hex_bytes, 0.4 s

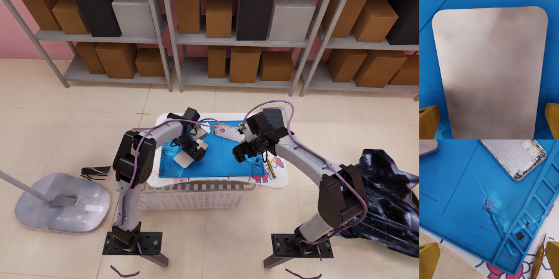R 141 827 487, -21 90 38, 87 0 49, 94. L -101 932 542, 11 99 10, 74 -1 -67, 94. Camera 956, -1 84 54, 100 2 0

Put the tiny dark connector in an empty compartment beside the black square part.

80080080080080080000082482866181489A806000
